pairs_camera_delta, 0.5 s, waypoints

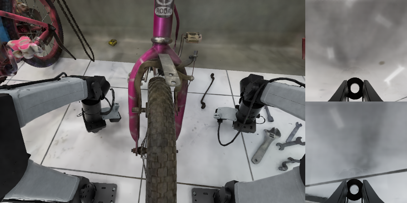R 363 108 547, 29 57 77, 36 -81 47, 18. L -241 114 554, -25 65 72, 47 73 -49, 18. Camera 564, -2 -51 -86

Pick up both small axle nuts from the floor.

R: position x=+13 y=-2 z=+9 rotation rx=-3.9 ry=+7.6 rz=-5.1 grip=-6 | L: position x=-13 y=-9 z=+14 rotation rx=-2.0 ry=-6.4 rz=+6.0 grip=-6
